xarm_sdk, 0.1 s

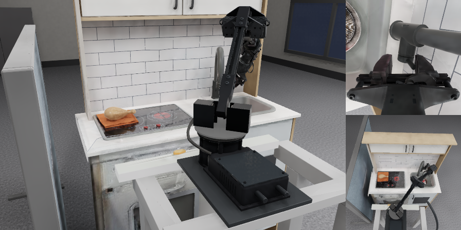R 425 -284 127, 53 16 -83, 81 18 55, 36. Camera -466 283 391, 87 -34 -36, -36 -93 0
arm.set_servo_cartesian([424.7, -283.6, 126.6, 146.4, -1.8, 104.0])
arm.set_gripper_position(547)

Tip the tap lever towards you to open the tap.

arm.set_servo_cartesian([410.4, -286.1, 120.3, 146.1, -2.3, 102.9])
arm.set_gripper_position(553)
